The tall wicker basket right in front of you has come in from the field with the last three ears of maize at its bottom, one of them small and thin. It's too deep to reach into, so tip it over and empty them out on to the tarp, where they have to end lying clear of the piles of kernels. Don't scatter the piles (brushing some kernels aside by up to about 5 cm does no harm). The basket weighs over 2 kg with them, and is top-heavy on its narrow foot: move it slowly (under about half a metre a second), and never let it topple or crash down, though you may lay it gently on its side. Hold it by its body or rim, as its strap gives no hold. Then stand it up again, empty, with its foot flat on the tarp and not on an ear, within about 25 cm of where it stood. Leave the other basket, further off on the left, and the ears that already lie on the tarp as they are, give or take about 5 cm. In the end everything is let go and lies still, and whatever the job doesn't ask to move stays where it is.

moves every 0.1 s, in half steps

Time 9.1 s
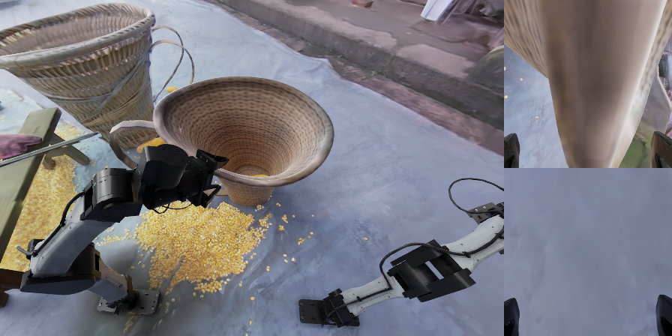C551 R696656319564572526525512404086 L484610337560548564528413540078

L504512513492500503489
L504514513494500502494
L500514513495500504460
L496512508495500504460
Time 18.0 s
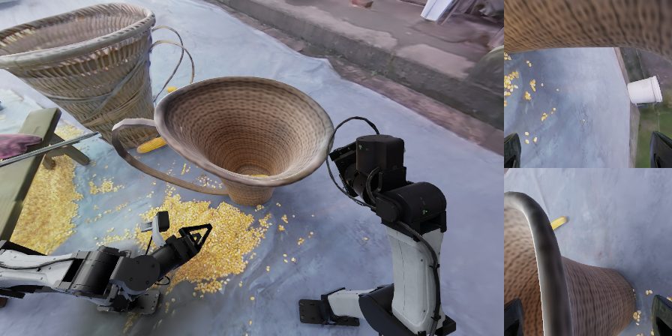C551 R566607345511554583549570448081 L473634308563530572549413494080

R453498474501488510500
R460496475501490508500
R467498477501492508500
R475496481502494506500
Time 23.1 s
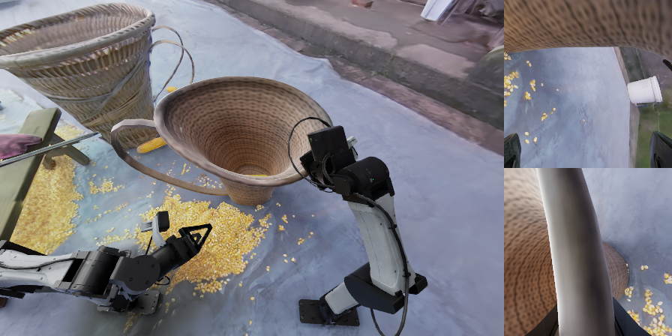C551 R548618354504566575558559444024 L473634308563530572549413494080

R501506510499494490477
R499504509499494490477
R499506509499494490490
R501506510499494490490
R501506510499494490490
R501506510499494490490
R499506509499494490490
R499506509499494490490
R501506508499494490490
R501506510499494490490
R501506510499494490490
R504504505499498496490
R508502499501502502490
R520502497501506504490
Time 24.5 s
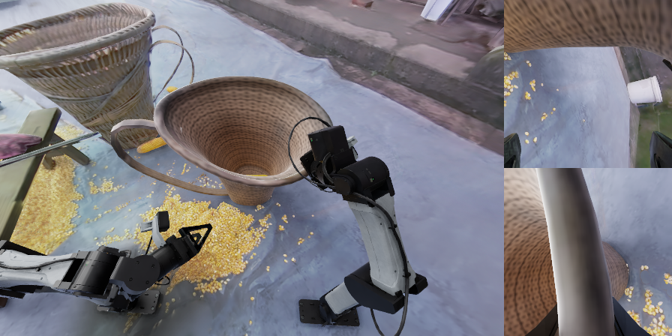C551 R548618354504566575558559444024 L473634308563530572549413494080

R532504496502510506490
R550508492501516510490
R568512488502524512490
R585518484501532516490
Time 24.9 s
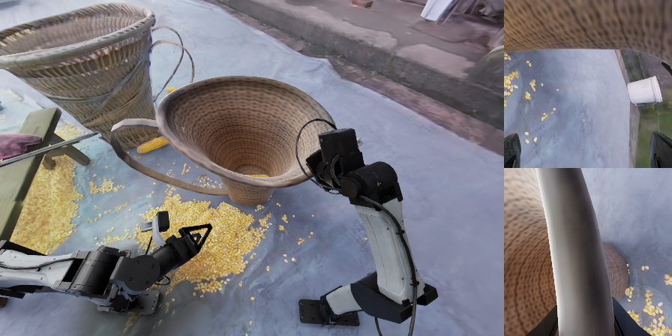C551 R552619354501566576556562445024 L473634308563530572549413494080

R599522480500538519490
R606530475499540522490
R613540471498542524490
R614550464496542525490
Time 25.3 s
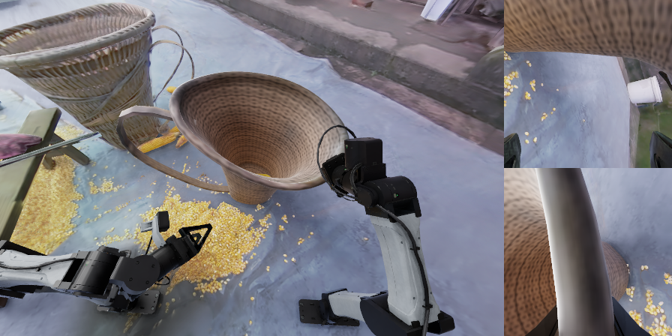C551 R562622352497564577548568445024 L473634308563530572549413494080

R611556461492540526490
R602566457490536527490
R593574456487530525490
R580584454485524524490
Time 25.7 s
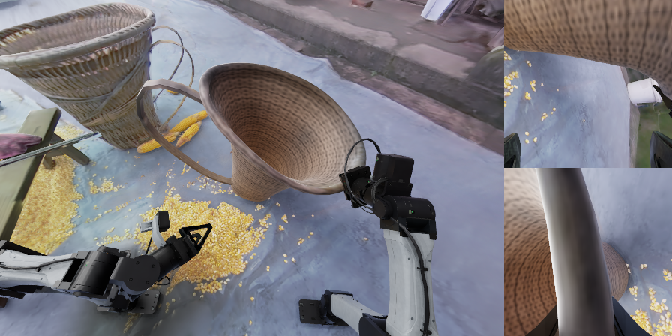C551 R575629347493563578531575442024 L473634308563530572549413494080

R566588457483516525490
R557592458484514527490
R548596454484510528490
R542596448486508528490
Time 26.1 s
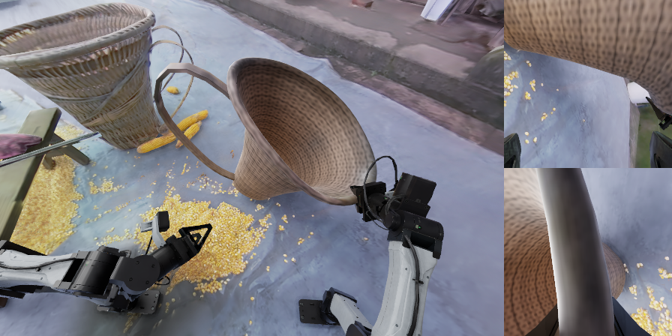C551 R585637341489560579519579442024 L473634308563530572549413494080

R537596446489504529490
R525598447494504527490
R514598453499504528490
R490596476500502525490
